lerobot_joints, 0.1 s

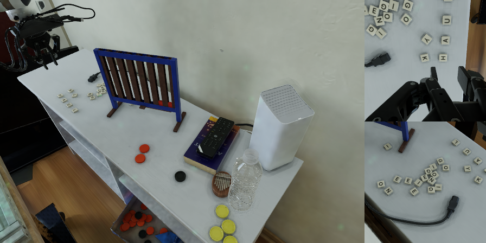R joints 0 25 35 -139 -39 158 -21, 359 318 157, 2 2 -100, -100 -1 -2, 34. Camera 181 -580 563, 49 54 -69, 71 -71 -5
{"j1.pos": 0.1, "j2.pos": 25.1, "j3.pos": 35.2, "j4.pos": -139.5, "j5.pos": -39.3, "j6.pos": 157.9, "j7.pos": -21.3, "grip.pos": 39}

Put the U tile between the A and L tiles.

{"j1.pos": -1.8, "j2.pos": 22.9, "j3.pos": 37.2, "j4.pos": -141.1, "j5.pos": -37.0, "j6.pos": 156.2, "j7.pos": -22.6, "grip.pos": 39}
